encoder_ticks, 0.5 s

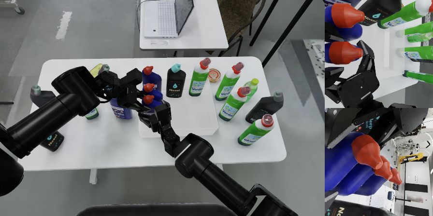R joints -18 -17 50 -83 -31 7 -22, 552 15 120, 89 36 -26, 38 -93 0, 93. L joints -58 32 -71 -75 27 25 -53, 534 32 163, 2 -69 -72, -100 -3 0, 44. Camera 146 -7 851, 47 -3 -88, -2 -100 2
1839,1857,2622,1103,1698,2124,1802,93,1387,2416,1244,1190,2358,2329,1449,44

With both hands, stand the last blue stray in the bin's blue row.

1843,1853,2622,1096,1696,2131,1799,96,1376,2455,1252,1151,2368,2346,1436,46
